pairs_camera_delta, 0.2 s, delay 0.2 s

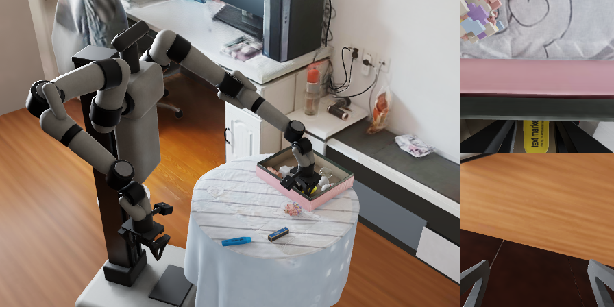R -238 271 1498, -1 82 57, 84 32 -44, 89. L 270 145 1961, 0 83 56, -64 -43 63, 34. Camera 1249, 0 -83 -56

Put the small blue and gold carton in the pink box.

R: position x=+0 y=+0 z=+0 rotation rx=+0.0 ry=-0.1 rz=+0.1 | L: position x=-2 y=-28 z=-22 rotation rx=-0.1 ry=+0.2 rz=+0.2 grip=+1
